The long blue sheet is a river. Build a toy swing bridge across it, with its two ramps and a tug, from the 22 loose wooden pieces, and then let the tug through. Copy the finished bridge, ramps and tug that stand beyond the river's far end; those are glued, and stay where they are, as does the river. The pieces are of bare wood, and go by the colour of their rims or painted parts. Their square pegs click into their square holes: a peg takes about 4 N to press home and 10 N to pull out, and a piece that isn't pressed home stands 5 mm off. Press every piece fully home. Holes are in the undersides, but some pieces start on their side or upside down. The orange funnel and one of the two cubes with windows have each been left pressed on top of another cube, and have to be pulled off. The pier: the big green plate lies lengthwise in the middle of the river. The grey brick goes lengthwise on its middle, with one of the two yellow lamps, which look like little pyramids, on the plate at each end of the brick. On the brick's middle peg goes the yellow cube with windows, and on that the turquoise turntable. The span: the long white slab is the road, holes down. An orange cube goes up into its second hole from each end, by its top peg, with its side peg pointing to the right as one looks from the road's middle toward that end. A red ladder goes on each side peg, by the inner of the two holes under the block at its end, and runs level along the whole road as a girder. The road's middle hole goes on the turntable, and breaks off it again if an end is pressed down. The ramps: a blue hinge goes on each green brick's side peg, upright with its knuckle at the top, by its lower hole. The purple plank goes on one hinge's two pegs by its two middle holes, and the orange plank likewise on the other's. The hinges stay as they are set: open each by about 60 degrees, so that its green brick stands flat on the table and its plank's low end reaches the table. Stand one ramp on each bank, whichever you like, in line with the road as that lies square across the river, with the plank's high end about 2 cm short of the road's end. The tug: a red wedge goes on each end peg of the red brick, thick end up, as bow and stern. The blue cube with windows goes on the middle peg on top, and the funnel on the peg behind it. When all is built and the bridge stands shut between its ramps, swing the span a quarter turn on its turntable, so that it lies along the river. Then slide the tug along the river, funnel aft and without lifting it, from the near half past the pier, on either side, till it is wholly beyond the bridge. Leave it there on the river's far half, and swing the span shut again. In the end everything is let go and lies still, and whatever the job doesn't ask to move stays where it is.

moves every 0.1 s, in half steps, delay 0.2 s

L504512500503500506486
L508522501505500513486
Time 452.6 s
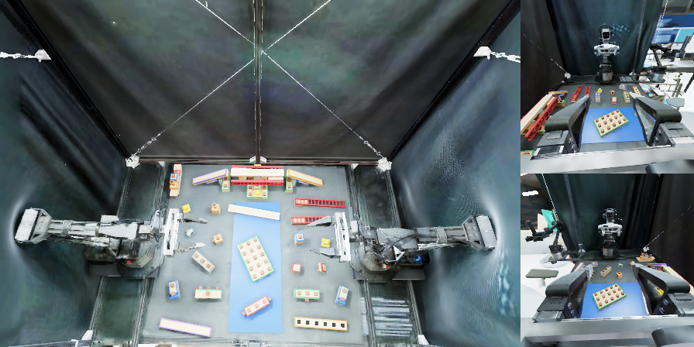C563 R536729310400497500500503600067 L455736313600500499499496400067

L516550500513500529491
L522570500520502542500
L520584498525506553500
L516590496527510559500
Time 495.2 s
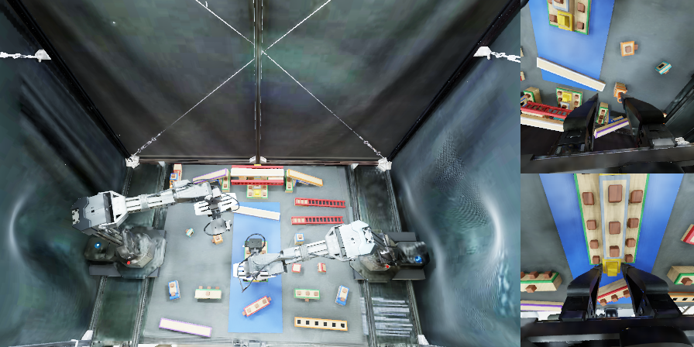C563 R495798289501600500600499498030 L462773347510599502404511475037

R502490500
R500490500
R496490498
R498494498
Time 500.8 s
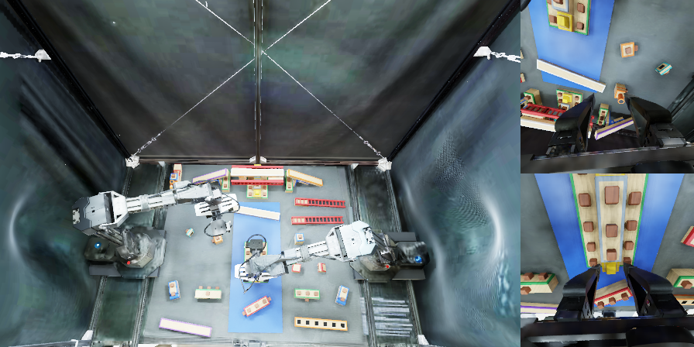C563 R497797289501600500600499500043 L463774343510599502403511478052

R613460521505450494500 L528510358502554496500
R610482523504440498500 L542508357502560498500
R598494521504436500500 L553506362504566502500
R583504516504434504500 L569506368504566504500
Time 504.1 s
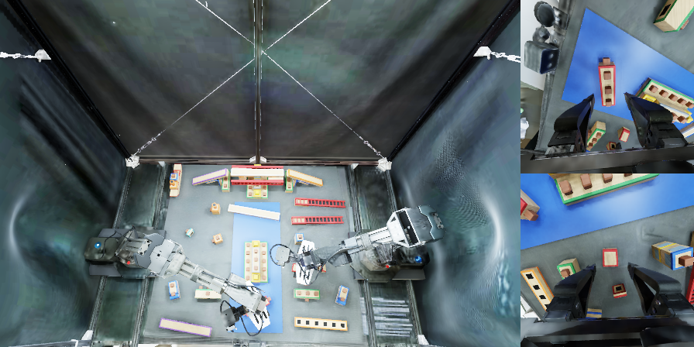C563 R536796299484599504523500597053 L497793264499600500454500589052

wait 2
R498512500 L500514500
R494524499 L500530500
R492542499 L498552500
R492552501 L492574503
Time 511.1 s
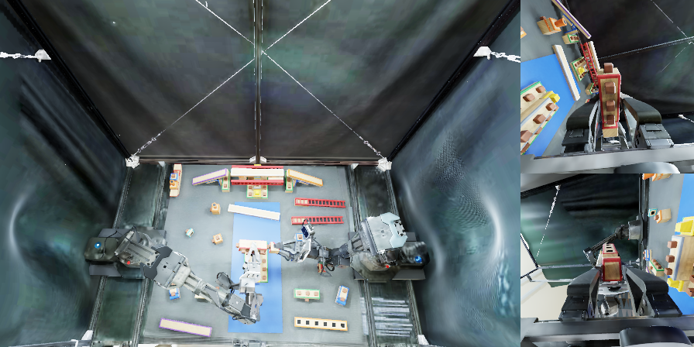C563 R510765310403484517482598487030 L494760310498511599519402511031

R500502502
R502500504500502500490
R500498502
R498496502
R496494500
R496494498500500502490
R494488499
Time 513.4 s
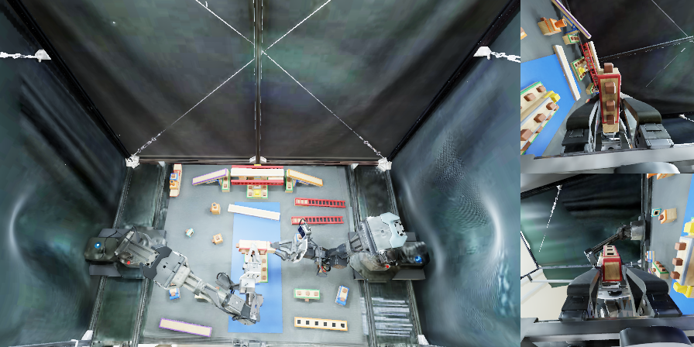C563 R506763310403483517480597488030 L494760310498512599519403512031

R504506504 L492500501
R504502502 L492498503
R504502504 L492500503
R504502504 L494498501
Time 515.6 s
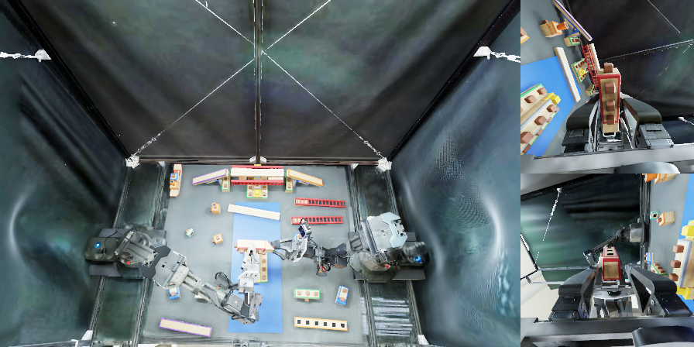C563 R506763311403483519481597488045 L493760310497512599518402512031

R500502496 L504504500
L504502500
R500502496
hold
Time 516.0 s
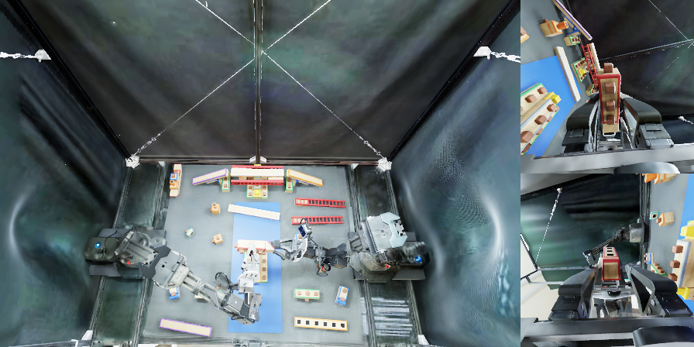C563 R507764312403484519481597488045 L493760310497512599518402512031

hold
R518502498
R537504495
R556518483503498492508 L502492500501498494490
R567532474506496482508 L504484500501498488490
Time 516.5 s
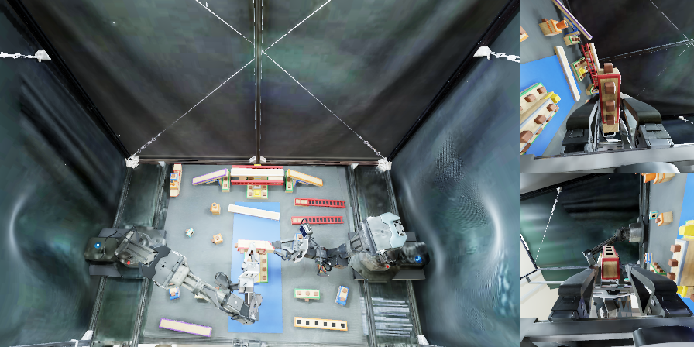C563 R509764311403484519482598489045 L493760310498512599518402512031

R538550461513488465505 L506458501501496470490
R506564456523482450500 L510438501500494454490
R492566453529476445500 L508438501500494440490
R495566449531472445500 L508446503498492432490
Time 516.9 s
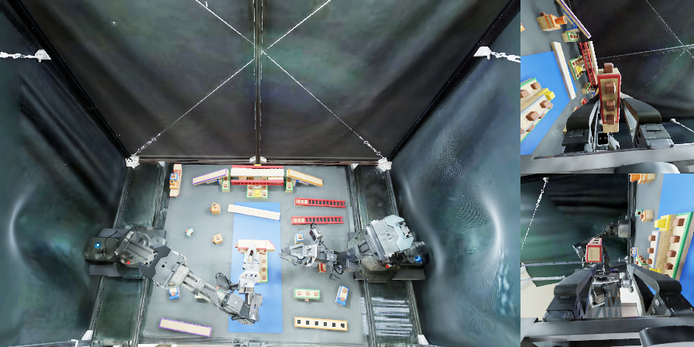C563 R516772305401501512501600497053 L494756310498511599504401511031

R503558448533468449500 L506478503498492436490
R507550448533466451500 L506500505500492440490
R515542451534464455500 L504518504501494452490
R522534458534462459500 L504532504500496462490
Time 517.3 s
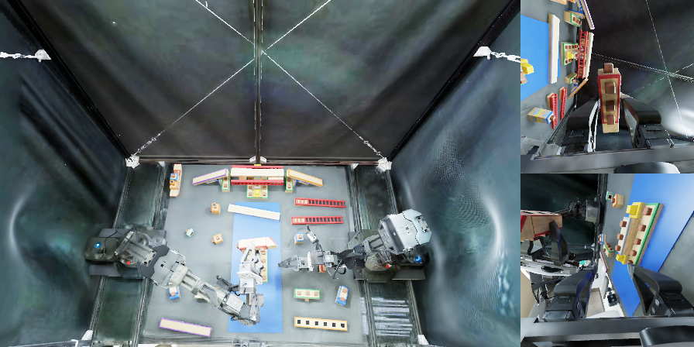C563 R518784296406534498533592522053 L495751310499511599464407510031

R532528463536458461500 L503530506498496476490
R537524467536458463500 L501528508499496488490
R544518480538458463500 L501516508
R547512486537456465500 L499512506
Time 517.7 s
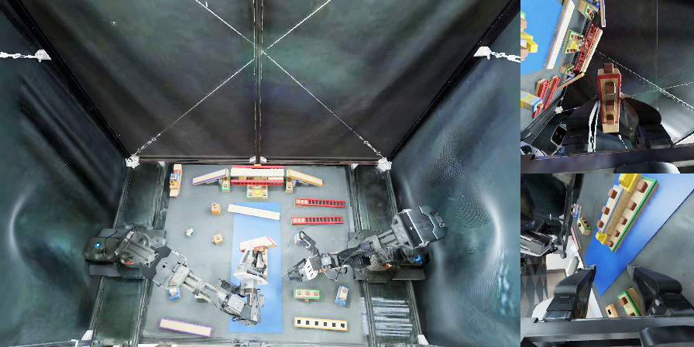C563 R526792289423562485545570556053 L496754310499512599447416510031

R557508493537456465500 L499508508
R560504504537456467500 L499508508
R565498514537456467500 L499508508
R566492520537456467500 L499506508
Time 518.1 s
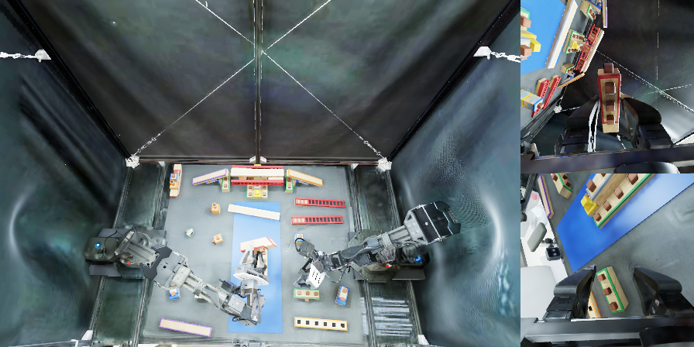C563 R537795287441579483539547579053 L496754310499512599446416509031

R570484529535456467500 L499506506
R573482535535456465500 L500504504
R572476541533460467500
R570472545531464469500
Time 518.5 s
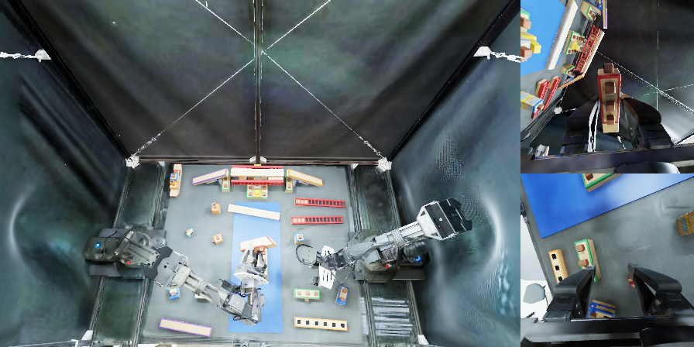C563 R553794292467594490516516597053 L495755310498512599447416509031

R553490537525472474500
R533510531518480480500
R508518519509492489500
R497522508505500494500
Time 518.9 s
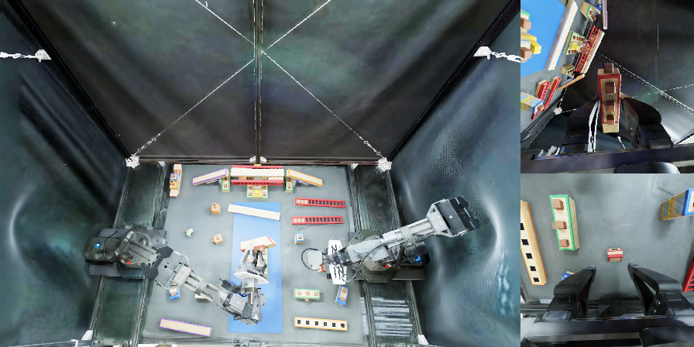C563 R562794298481598498499502600053 L495755311498512599447416509031

R496516504
R496508504
hold
hold
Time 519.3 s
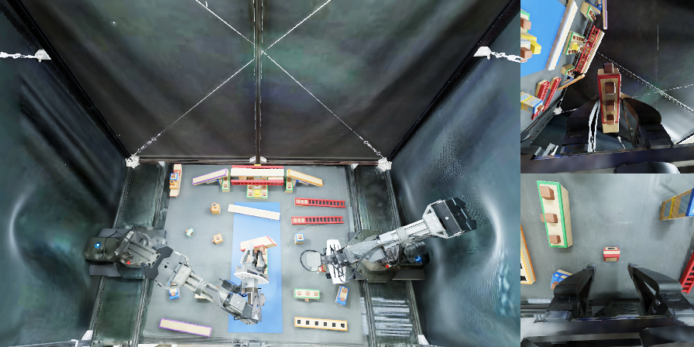C563 R562796299482598500497500600053 L495756311498512599447416509031

hold
hold
hold
hold
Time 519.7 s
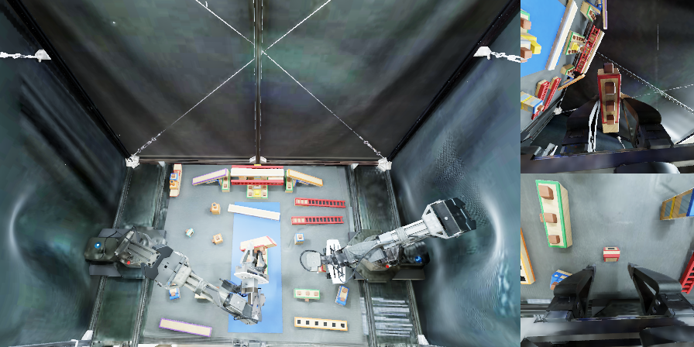C563 R562796299483599500498500600053 L495756311498512599447416509031

hold
hold
hold
hold
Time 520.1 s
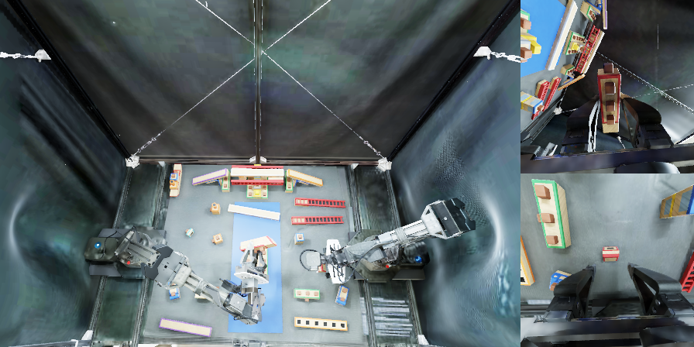C563 R562797299484599500499500600053 L496756311498512599447416509031

hold
R496498498
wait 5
R498510498
R496522500498498502500
R494540499
R496552502
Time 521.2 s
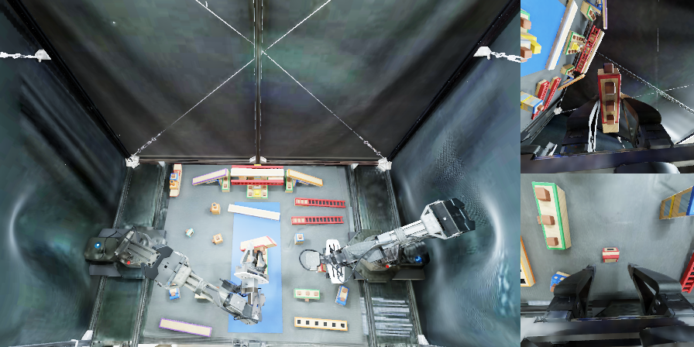C563 R560798298482598499499500600053 L496755311498512599447416509031

R502548504
R508538505
R510522505
R514512505
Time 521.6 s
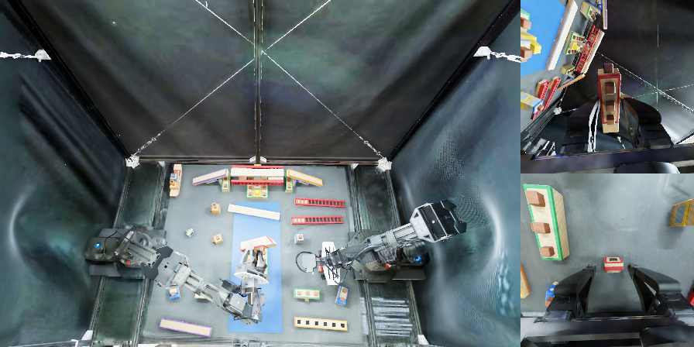C563 R559804298482598499499501600053 L496755311498512599447416509031

R514506505
R512506505
R512506505
R512506505
R510504505
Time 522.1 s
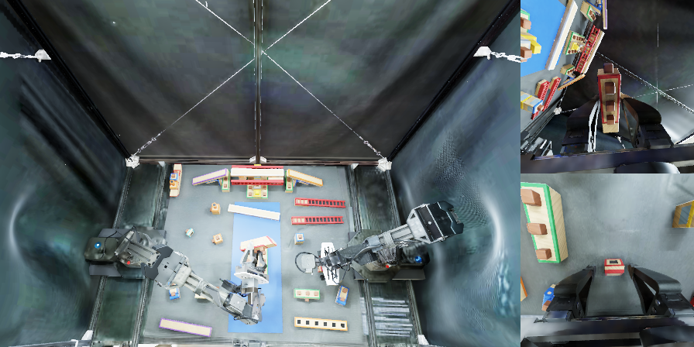C563 R559805298482598499498501600053 L496755311498512599447416509031

R506502503
hold
hold
hold
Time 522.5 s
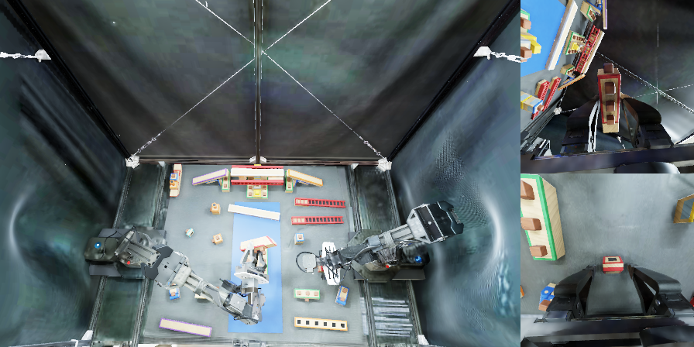C563 R560806299483599499499501600053 L496755311498512599447416509031

R502500500500500500460 L500500500501500494490
R500500500500500500460 L500500498501500486490
R500500500500500500461 L502496500501498470490
R498500500500500502471 L502494500502496456490
R500500500500500500471 L504492500501494444490
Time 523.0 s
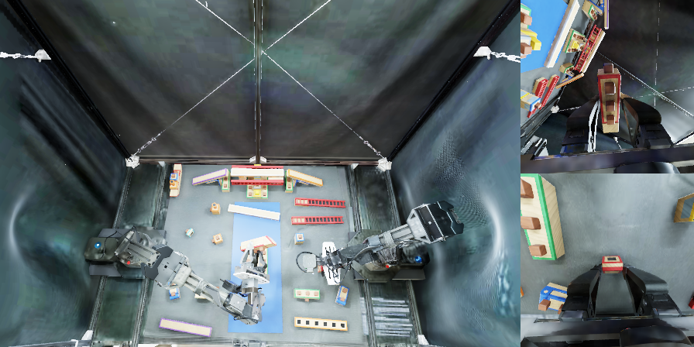C563 R560806299483599499499501600030 L495755311498511599436424508031

R500500500500498500471 L504492498502494438490
L502490500502494436490
L502490500502494436490
R492478497500502504490 L502492500504494436490
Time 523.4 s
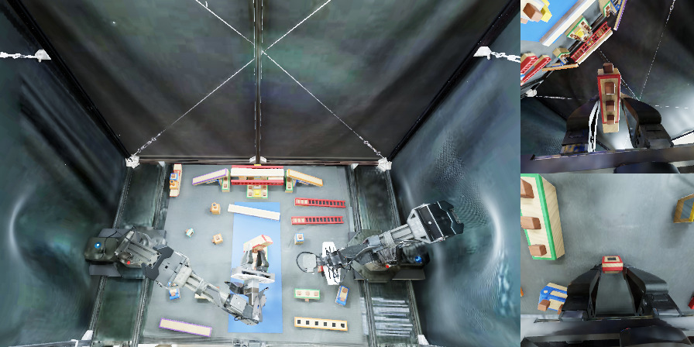C563 R560806299483598499498501600030 L495754310499511599414450505031

R484456496497502506490 L502492500504494436490
R503432512499504494490 L502492500502496434490
R521416528498506482490 L502492500502496434490
R558424540487508463490 L502492500502496434490
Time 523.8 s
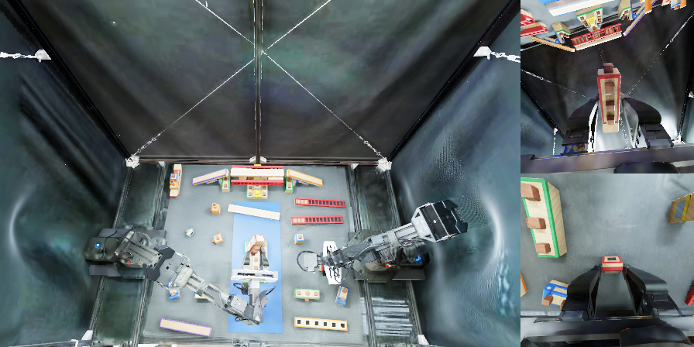C563 R561799300485599499499501600030 L495752310500509600400493500031

R585438540479510450490 L502492498502496434490
R584440520463510448490 L502494500502496434490
R577434497450506453490 L502494500502496434490
R548426476441502466490 L502494498502496432490
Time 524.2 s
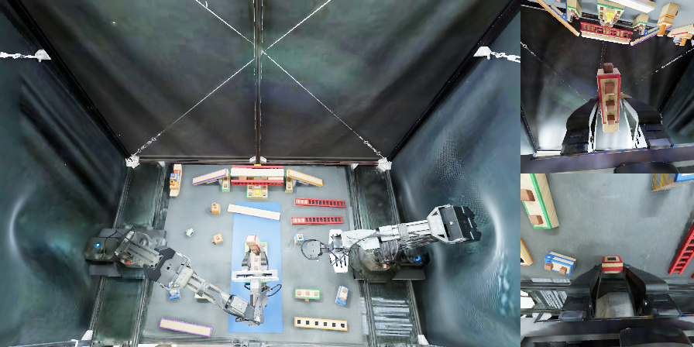C563 R574790306510599489504511599030 L495752310500508600404529498031

R529422465434500476490 L500494500502496432490
R500418460431498487490 L502492502500496432490
R482418460428498495490 L502494500500496432490
R459420468427498507490 L502494502502496436490
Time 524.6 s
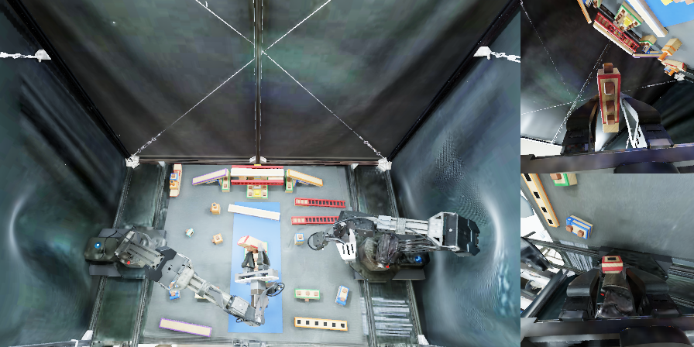C563 R582778302527585454508545589030 L494752309501506600425566496031

R444422475428500513490 L502496500502498442490
R421428484430502521490 L502496502503498452490
R406432493431504528490 L502496500502498460490
R387444501435508532490 L504496500501498472490
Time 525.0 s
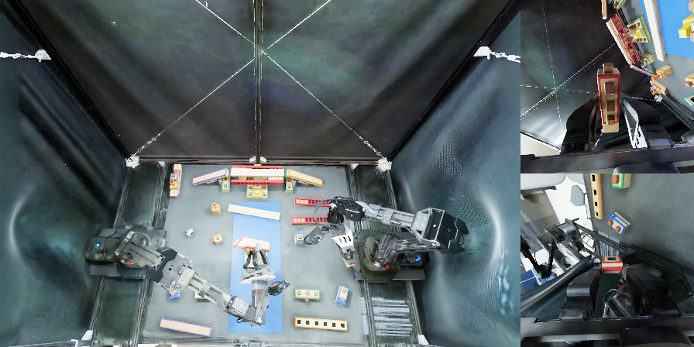C563 R572765297522556421503581558030 L494752309501505600454589496031

R372456510436512534490 L502496502500500480490
R358474517438518536490 L502496500501500488490
R351486522440522538490 L502496502501500492490
R350500530444528539490 L502496502
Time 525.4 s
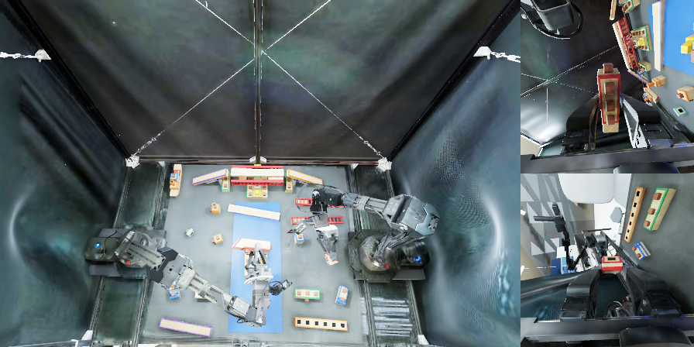C563 R554760298510529405491595529030 L494752309501505600463593496031

R352510536448530539490 L500496502
R370510536459528532490 L502496502
R387506529467524527490
R408488517482514520490
